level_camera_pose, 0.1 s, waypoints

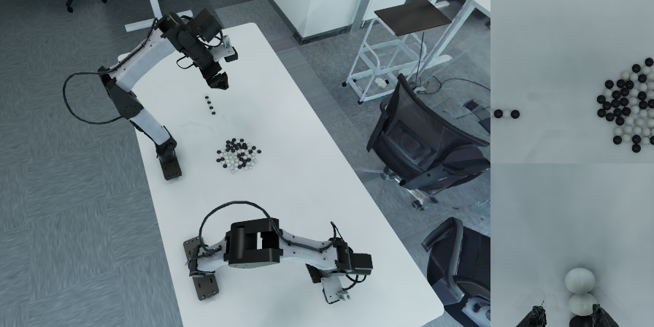R 243 960 131, 5 100 0, -95 5 -31, 26. L -87 678 724, 42 89 19, 38 2 -93, 94. Camera 994, 0 87 49, 100 0 0
R561740283505600500405505469026 L478669431542589519538502407094

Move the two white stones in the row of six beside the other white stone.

R560744282500600500402500480026
